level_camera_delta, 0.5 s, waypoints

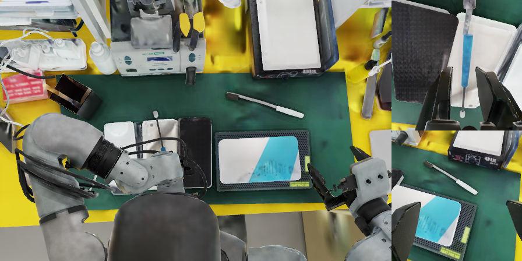R 273 671 30, -30 59 75, 94 4 35, 82. L -32 791 17, -1 100 2, -98 0 -21, 22. Camera 854, 3 99 12, 100 -3 0

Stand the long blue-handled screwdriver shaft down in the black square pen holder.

R500500500 L493513500501498500499
